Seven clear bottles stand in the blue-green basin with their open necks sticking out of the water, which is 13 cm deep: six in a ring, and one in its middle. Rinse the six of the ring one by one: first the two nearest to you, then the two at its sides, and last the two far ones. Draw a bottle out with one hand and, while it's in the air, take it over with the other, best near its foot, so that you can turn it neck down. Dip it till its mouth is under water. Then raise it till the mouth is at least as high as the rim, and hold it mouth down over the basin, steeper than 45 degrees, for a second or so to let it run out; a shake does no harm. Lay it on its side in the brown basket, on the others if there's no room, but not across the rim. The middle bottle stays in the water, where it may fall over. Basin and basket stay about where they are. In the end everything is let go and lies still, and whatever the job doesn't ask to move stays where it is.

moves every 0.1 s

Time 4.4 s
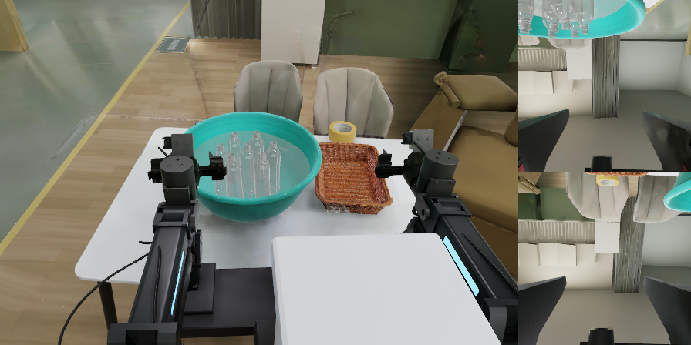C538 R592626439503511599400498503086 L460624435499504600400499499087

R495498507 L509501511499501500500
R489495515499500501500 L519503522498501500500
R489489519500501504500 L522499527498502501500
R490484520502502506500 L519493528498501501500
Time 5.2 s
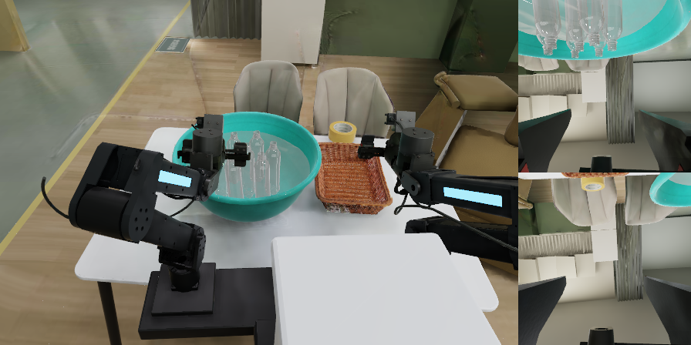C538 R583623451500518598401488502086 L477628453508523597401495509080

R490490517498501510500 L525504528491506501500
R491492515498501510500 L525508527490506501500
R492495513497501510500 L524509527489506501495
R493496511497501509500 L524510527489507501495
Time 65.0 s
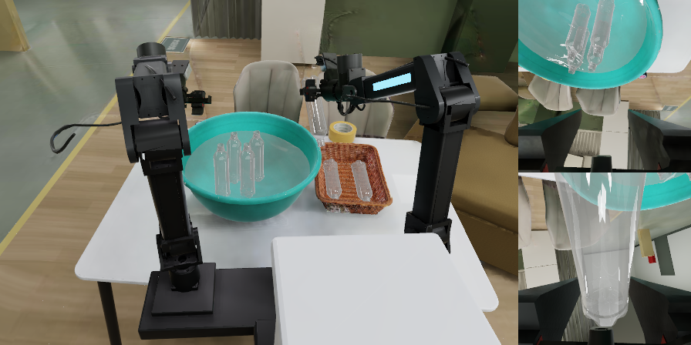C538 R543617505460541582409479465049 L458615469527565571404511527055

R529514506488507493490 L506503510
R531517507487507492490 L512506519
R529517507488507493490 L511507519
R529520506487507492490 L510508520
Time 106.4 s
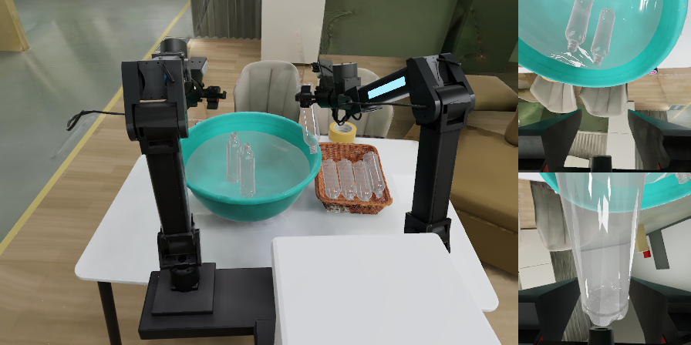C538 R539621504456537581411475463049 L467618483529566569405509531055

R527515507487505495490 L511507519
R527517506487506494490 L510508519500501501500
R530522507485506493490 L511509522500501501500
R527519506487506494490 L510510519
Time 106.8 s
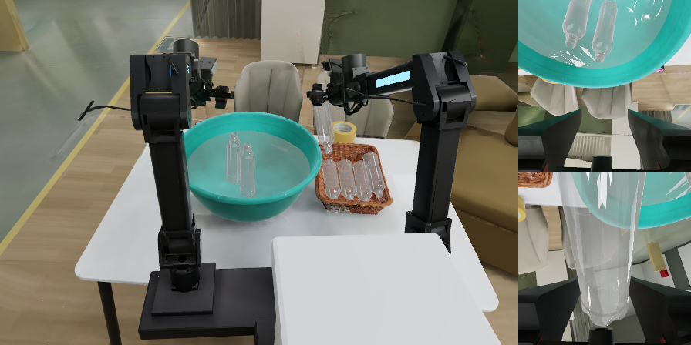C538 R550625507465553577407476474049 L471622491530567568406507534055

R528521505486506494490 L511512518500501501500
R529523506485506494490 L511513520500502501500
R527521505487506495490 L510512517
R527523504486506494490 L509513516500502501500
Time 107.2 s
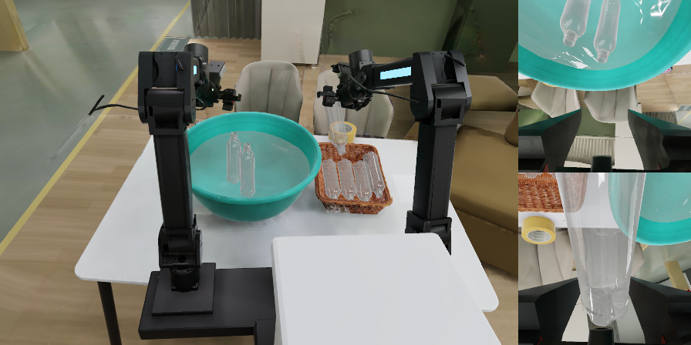C538 R560631509474567570404478485049 L475626497531567567407506536055

R528524506485506493490 L510515519
R526523504487506494490 L509515516500501501500
R526526503486506494490 L508516514499502501500
R526527505485506494490 L508516515500502502500
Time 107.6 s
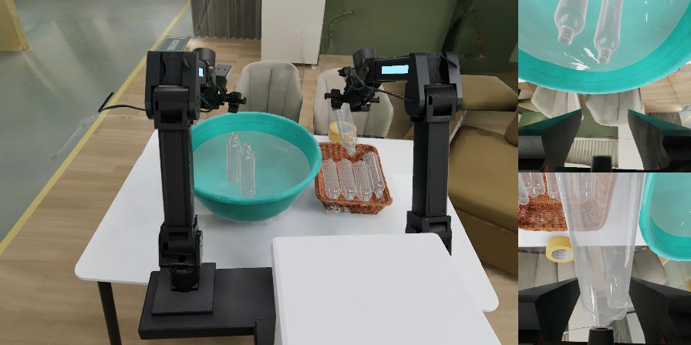C538 R570638512483578560402483495049 L479632503531568566408505538055

R524525503487506494490 L507516512
R524529501486506494490 L506514509500502501500
R523531503484506494490 L504511510500503501500
R521528502486506494490 L503510507
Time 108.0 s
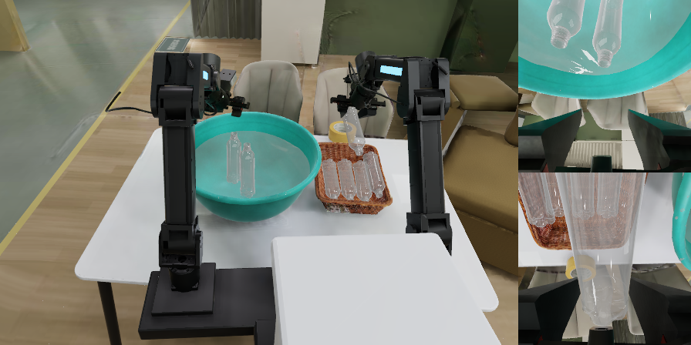C538 R579646515493588547401489505049 L481637507532569565409503541055

R520532499486506494490 L503509504499503501500
R519534501487506494490 L504508504500503501500
R519535500487506495490 L504508503499503501500
R517538499490504496490 L504507502499503501500
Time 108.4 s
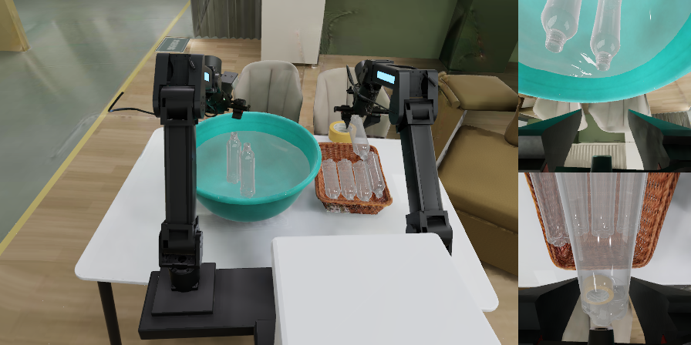C538 R585657516500594534401496512049 L482639508532569565410501543055

R514539500494503498490 L503507502
R512540501496502498490 L504508501499503500500
R508541502 L504508501
R505543501 L504506502
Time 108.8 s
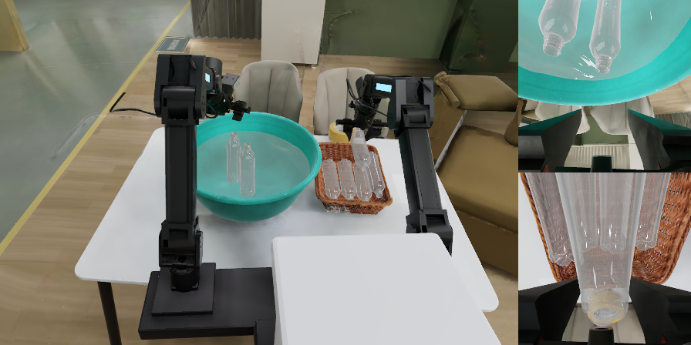C538 R589671517502595530401498514049 L482641509533570563411501545055

R504541501 L503506502
R503527501 L503505501500501500500
R503523501 L503505501
R501522500 L503506501
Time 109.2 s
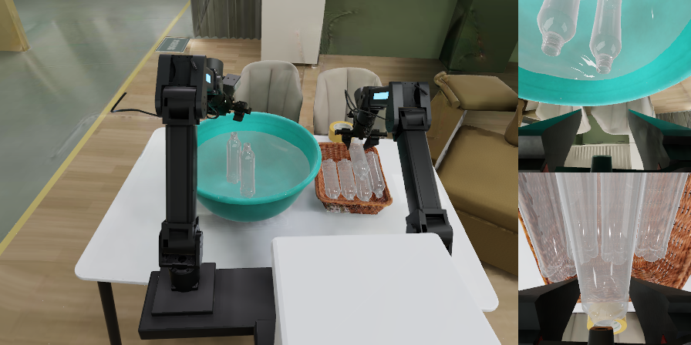C538 R590680518502595531401498514049 L483642510533570564411500546055

R501525498 L502507501
R501522497 L501506501
R501518498 L501505501
R501516498 L502505501
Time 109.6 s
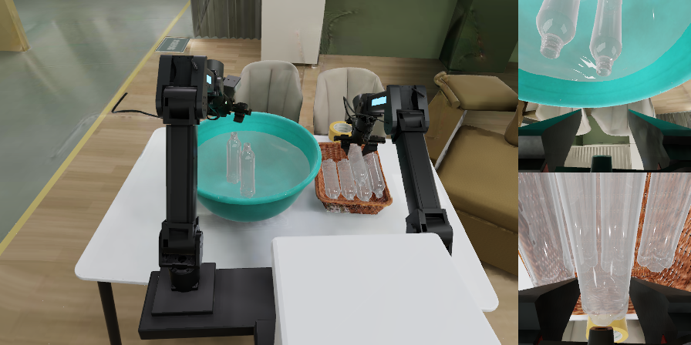C538 R590685518502595531401498514049 L483643510533570563411501546055

R501515497 L502506501
R501515497 L502506502
R501515497 L501506501
R501515497 L501506501
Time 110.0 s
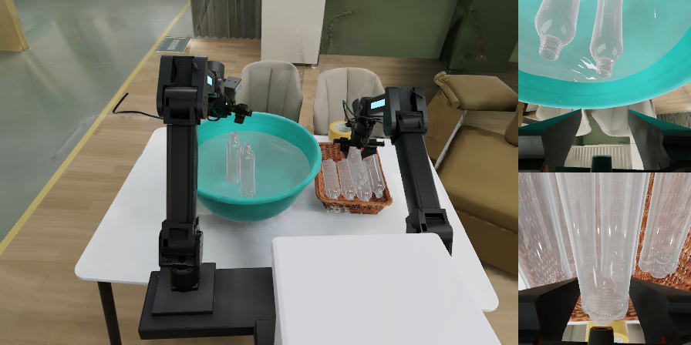C538 R589688518502595531401498514049 L483644510533570563411500546055

R501511497 L501504501
R501509496 L501504500
R501507496 L500503500
R501507497 L500503500
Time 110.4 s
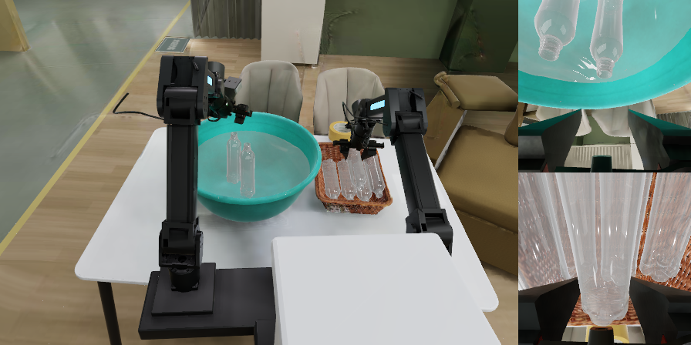C538 R589690517502595531401498514049 L484644511533570563411501546055

R501506497 L500503500
R501506497
R501505498
R500503498
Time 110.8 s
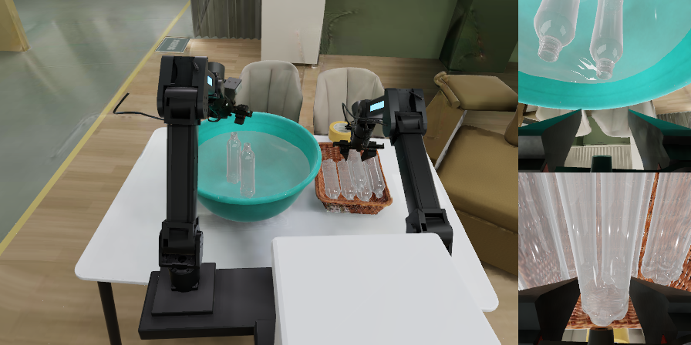C538 R590691517503595530401498514049 L484645511533570563411501546055

hold
hold
hold
R500500500500500500514 L501515501
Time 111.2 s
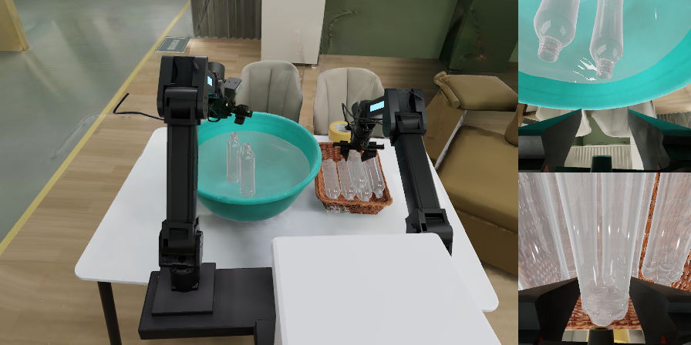C538 R590691517503595530401499514050 L484645511533570563411500546055

R500500500500500500512 L501529503
R499490496500500500509 L501536503
R499479493 L501532504
R499466492 L501521505501500500493
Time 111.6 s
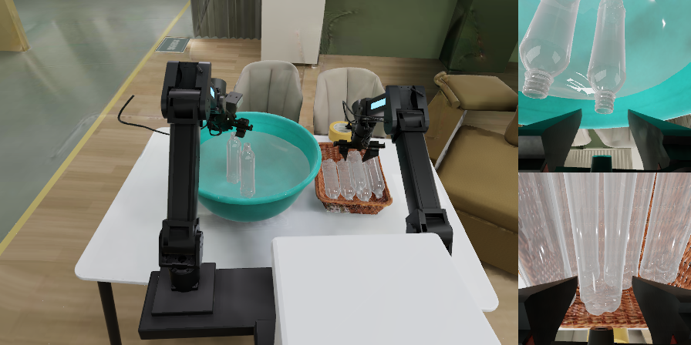C538 R590687514503596529401499514060 L484658512533571562411501546054

R499460492 L501516503501500500493
R499473493 L501509502500500500495
R495474492500500501526 L501504501500500500460
R492471489499501501526 L500500500500500500460
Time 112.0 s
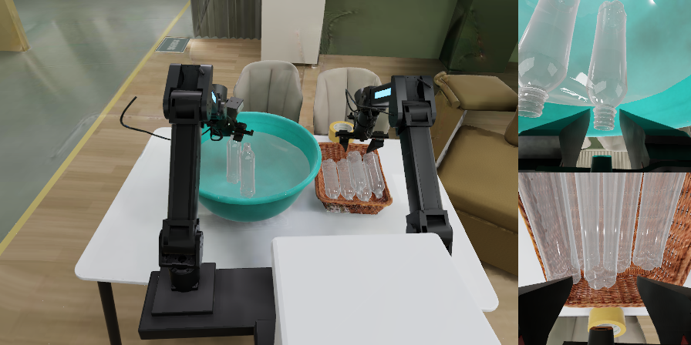C538 R589676512503596529401499514077 L484662512533571562411501546031

R489464489500501501514 L500499501500500500466
R486464488501502503500 L500499500500500500474
R483468485501503504500 L500499500500500500474
R482470485501503505500 L500499500500500500474
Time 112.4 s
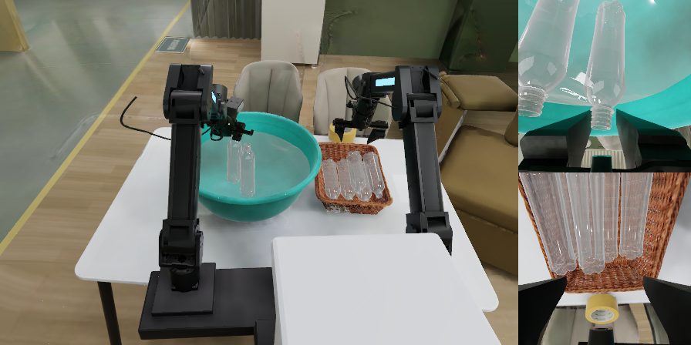C538 R583663507501595531401496516084 L484662512533571563411501546027

R479470486501504508500
R477470485502505510500
R477471485502506511500
R472467483503507513500 L500480500
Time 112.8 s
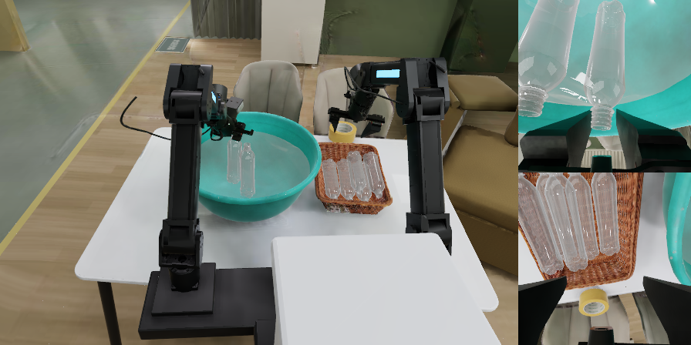C538 R575652501493594533404485522084 L484661512533571562411501546027

R467463480503509515500 L500461500
R462459479504510517500 L499443500502499498490
R460459480505510517500 L499438499502498497490
R460462480504510518500 L495444495502495491490
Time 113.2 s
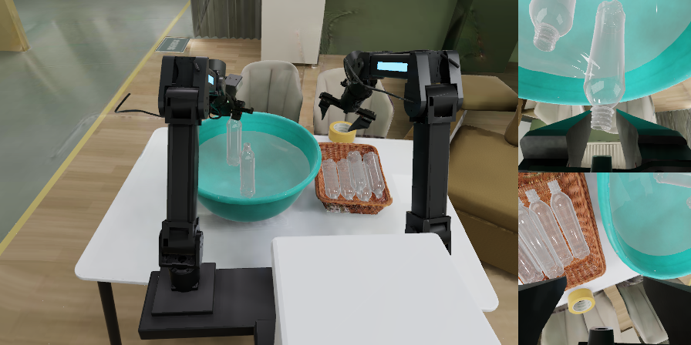C538 R561639492479590539411465531084 L484640513534568565411501545026

R460463481504510518500 L491449493504492486490
R464467484504510517500 L488456492506490482490
R469471487505510517500 L489460492507490481490
R473475490505510517500 L491461492508490481490
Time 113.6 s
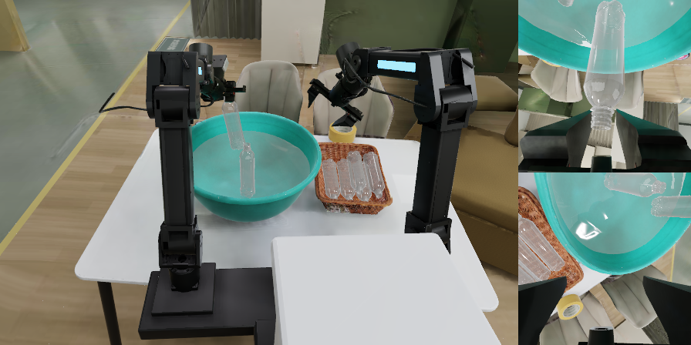C538 R547628485466582546424447539084 L479623509537556574407517533026

R473476491505510518500 L492459492509490481490
R482483496503507512500 L496473496506494487490
R482483497503507512500 L497475495506494487490
R478481494504508514500 L496472489506492485490
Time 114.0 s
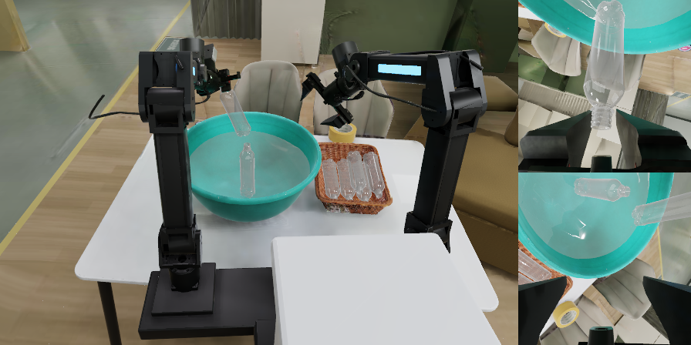C538 R539624482458574552438435544084 L477613507538544582409532525026

R475479494506509517500 L497464484509490482490
R477480497506510518500 L499462483510489481490
R484484500506511518500 L503472479510489481490
R486485500506511519500 L503479476509488482490
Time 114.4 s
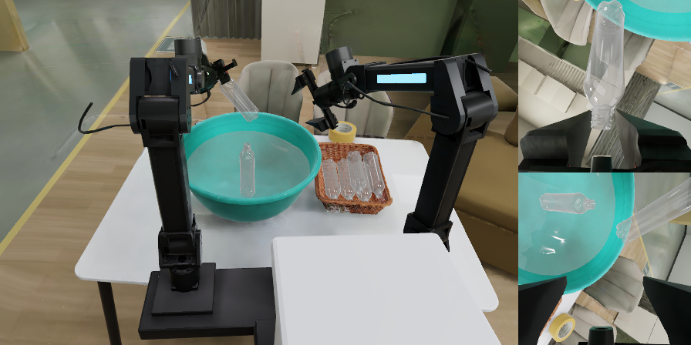C538 R531620480450562561459421546084 L476603498534527590415550517026

R489486502506511519500 L506486476509489482490
R491486503506511519500 L505491476510488481490
R493487503506511518500 L505497476510488481490
R493487503506510517500 L505498475511488481490
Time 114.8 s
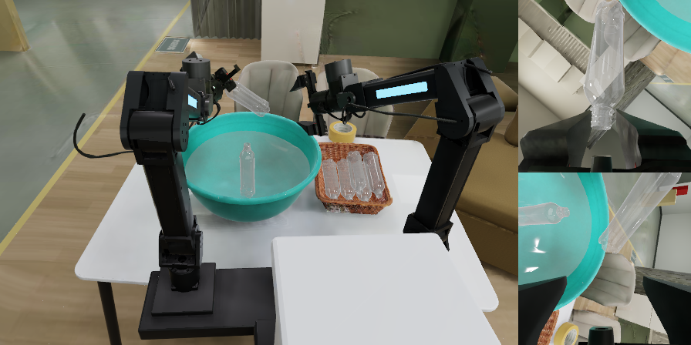C538 R527619479448547571483413546084 L479603488525512596426567511026

R493487503506508514500 L506499475511488481490
R493488503505507512500 L507500474511488481490
R494490503504504508500 L507501476510488483490
R496492502502502505500 L505500480509490486490
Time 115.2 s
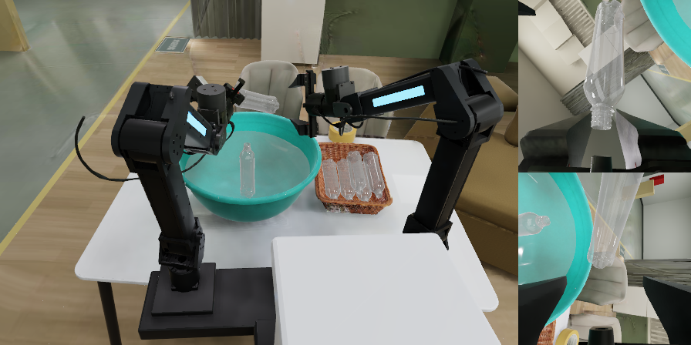C538 R524617480448538576497410543084 L483606478513498599440580509026

R497495502501501502500 L503499484508492488490
R498496501 L501497489506494492490
R498495501 L501498491504496494490
R498495501 L502500491503497496490
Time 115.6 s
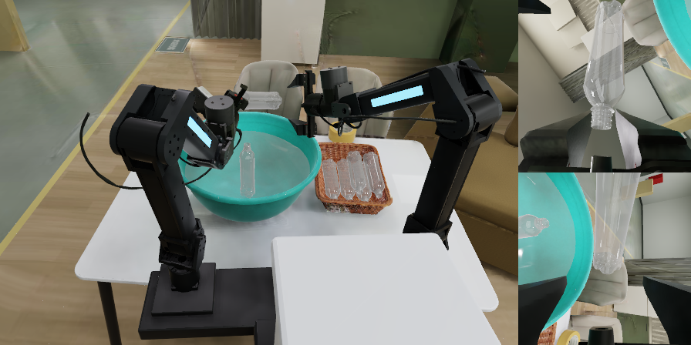C538 R523617480448538576498410543084 L484607474506492599448585510026

R497495502 L503501492502497497490
R498496502 L502500493502497497490
R498495501 L501501493502497497490
R498495501 L501501492502498497490
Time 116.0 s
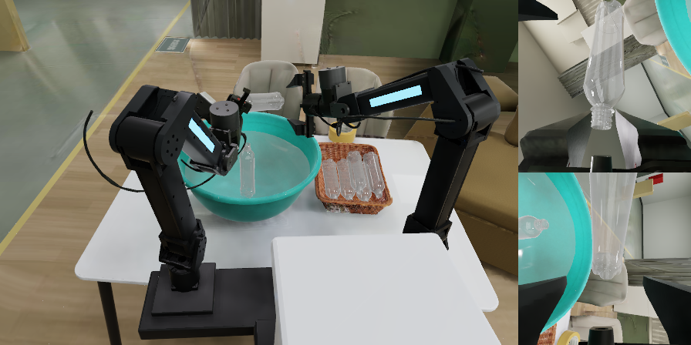C538 R522617480448538576498410543084 L486608471503490599450586510026

R498495502 L502501492502498497490
R499496502 L501500495
R500496501 L499498498
R500495501 L498499499
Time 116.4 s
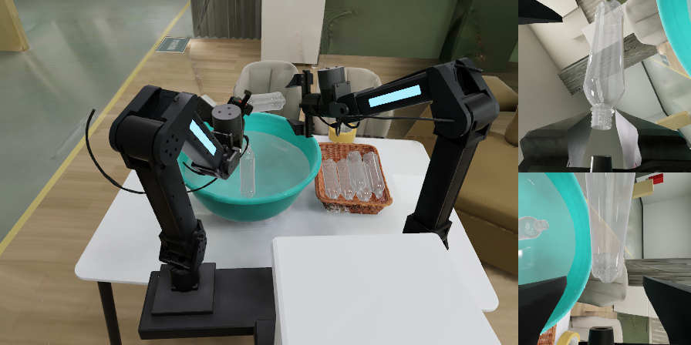C538 R522617480448538576498410543084 L487608470502489599452587510026

R500495501 L498499499
R500495501 L498499499
R500495501 L499499498
R500496500 L499499498
R500498500
hold
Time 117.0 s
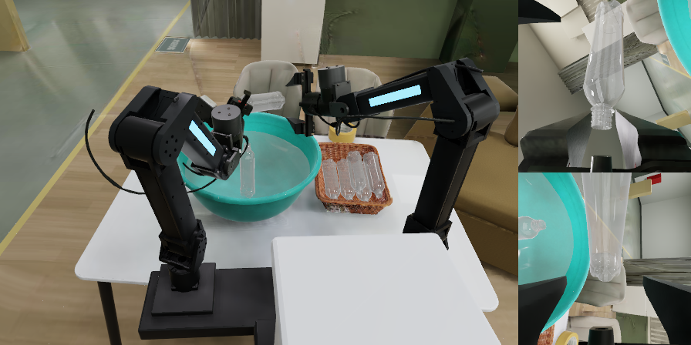C538 R522617481448537577498409542084 L486608470501489599452587510026

hold
hold
R492503509500499501500
R484507518500497502500
R479512521499495503500
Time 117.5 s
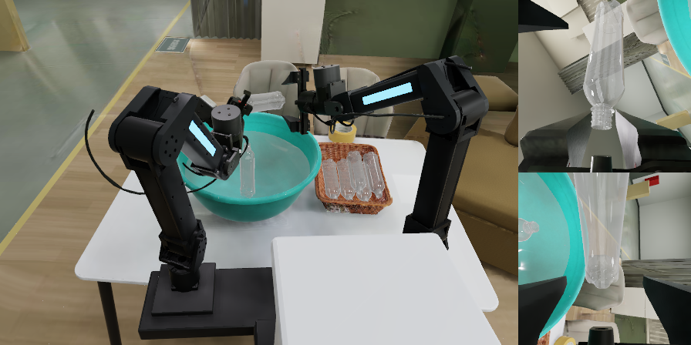C538 R518618485446536576499409542084 L486608470501489599452587511026

R479513521499494503500
R482510521499496502500
R484509519499497502500
R487508515
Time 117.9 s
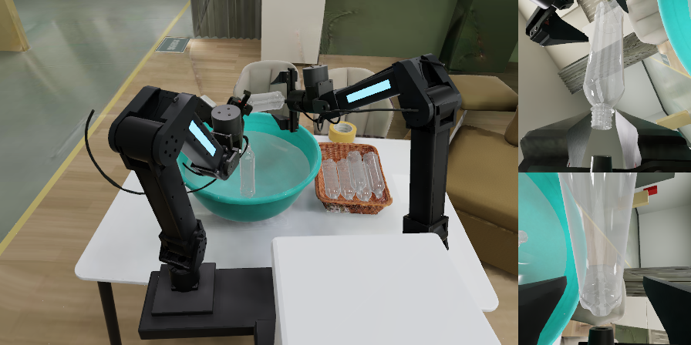C538 R511621493442534574499409542084 L486608470501489599452587511026

R490509511
R495506506499500500460
R498504502499500500460
R499504500499500500460
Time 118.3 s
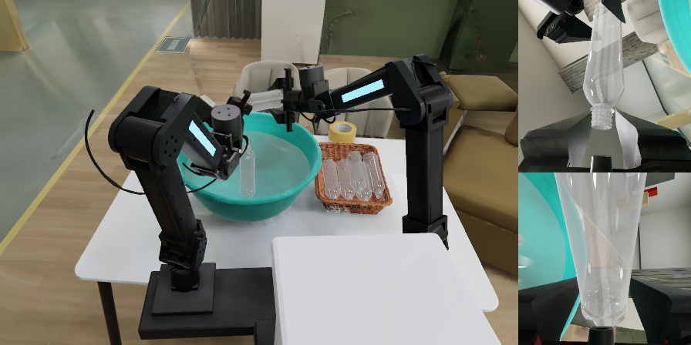C538 R509622495441534573499409542051 L486607470501488599452587511026

R499504500499500500460
R499504500499500500460
R500504501499500500460
R500503501499500500460
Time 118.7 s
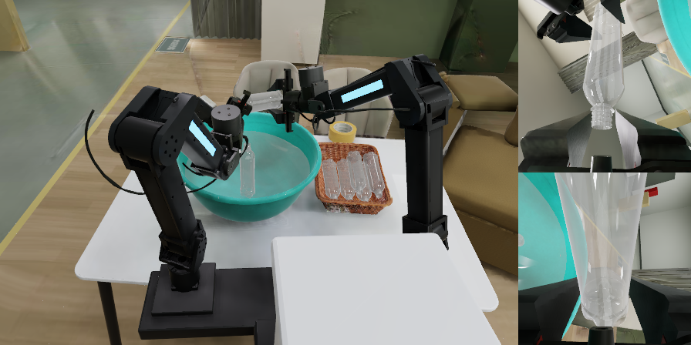C538 R509622495441535573499409542049 L486608470501489599452587510026

R500502500 L501500501500500501531
L501500500500500500531
L501499500500500500525
L500499500500500500507
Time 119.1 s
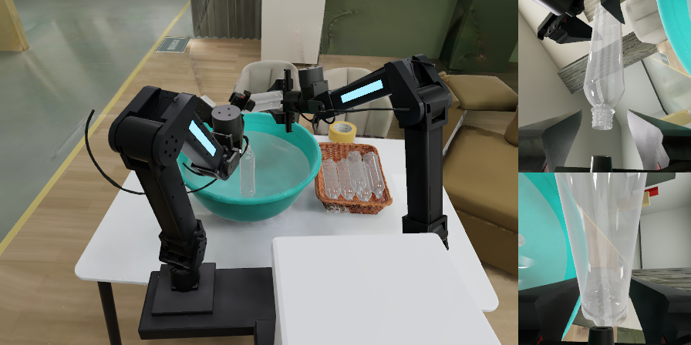C538 R509623495441535573499410543049 L486608470501489599452587510055

hold
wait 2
L491498491
L482496481
L474499480499502503500
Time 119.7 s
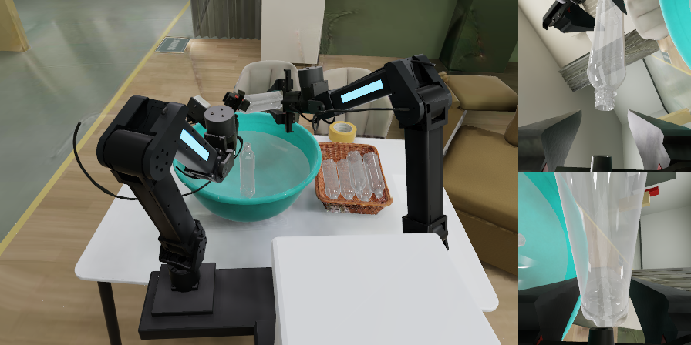C538 R509623495441535573499410543049 L481606465501488599452587511056

L471503484496504505500
R500500500515492483490 L473506491493507511500
R500500500529484466490 L475508495490509515500
R500500500537479455490 L478510499489511517500
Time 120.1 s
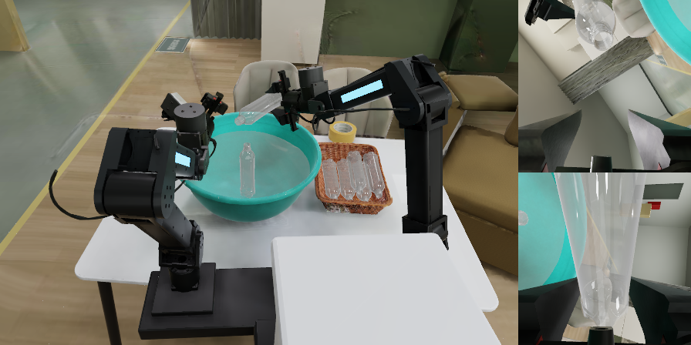C538 R510623495441535573471407522049 L469606462508496600441580508056

R500499501540478453490 L481509501489511517500
R500499501540478452490 L485508503490511517500
R500499500540478452490 L488507503490511517500
R501503506531486467490 L491506503491511517500
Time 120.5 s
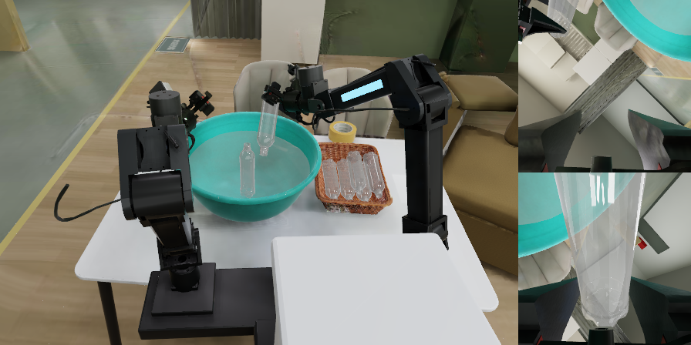C538 R510622497441534573427439470049 L463608464520512597427568507056

R501507511522493482490 L493506503491511517500
R500513505518498490490 L495506503491511517500
R498515495518500491490 L496505502491510517500
R494516487520500492490 L496506501491510517500
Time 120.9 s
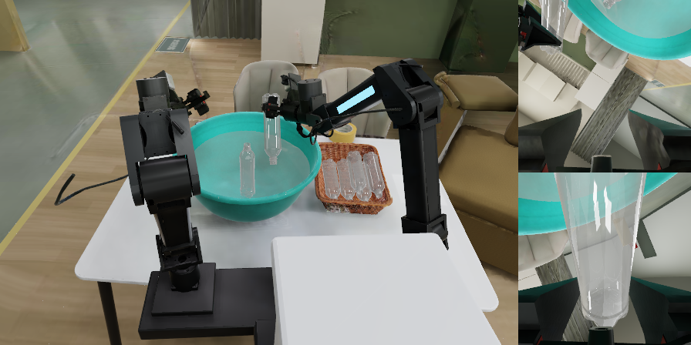C538 R510628497443527578420460455049 L460610466528528592415552510056

R491515483520499493490 L496506501491510517500
R492517484517500494490 L497506501491510517500
R495517486515500495490 L497505501491510517500
R498522491510500497490 L497505502491510517500
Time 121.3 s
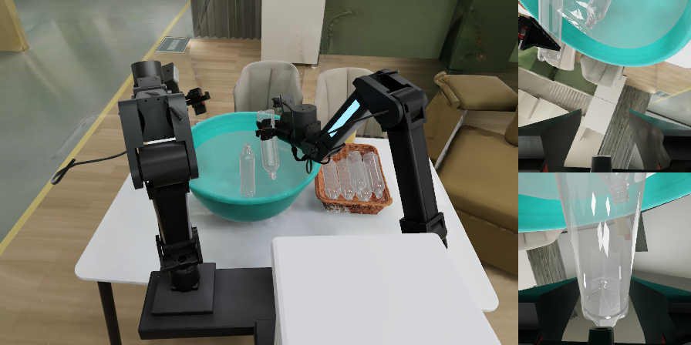C538 R507637490444518581418476448049 L459611467532544584408534517056

R500525495505500499490 L496506502490509518500
R501526496 L496507502490509518500
R501527495 L497507502491509517500
R500515496 L497507503493507514500
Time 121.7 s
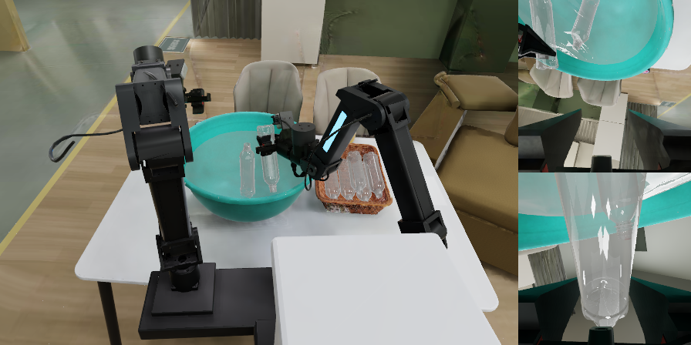C538 R508648489444517581417478448049 L458613468530560574405517525056

R500503498 L497506504494505510500
R499496499 L498504503497503506500
R500498499 L499502501
R500484502
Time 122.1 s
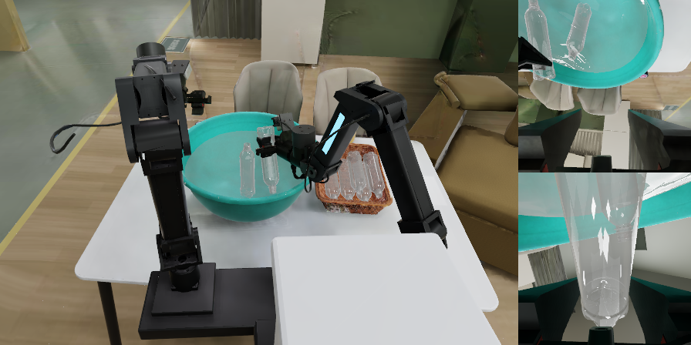C538 R508648489444516582418478448049 L458615469528565571405511528056

R500470504
R500468505
R503469507
R506470507
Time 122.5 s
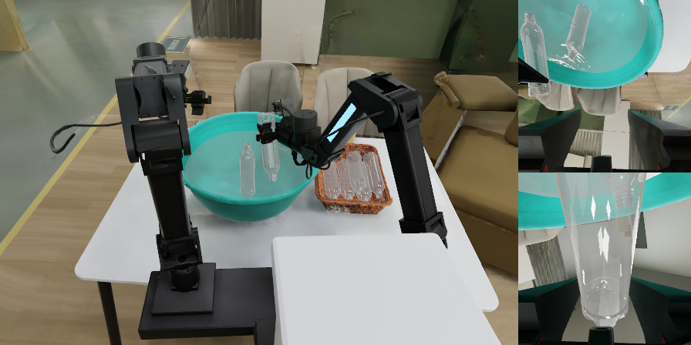C538 R508636491445515582417478448049 L458615469528565571405511528056

R505471507
R507471507
R509474507
R510474507
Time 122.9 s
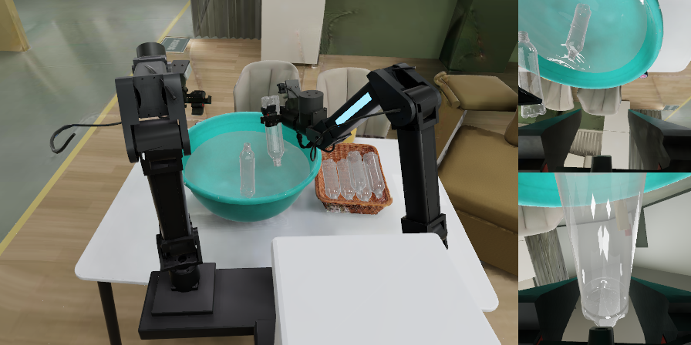C538 R511624494445515582417478449049 L458615469528565571405511528056

R505485504
R505489503
R506489504
R508485505
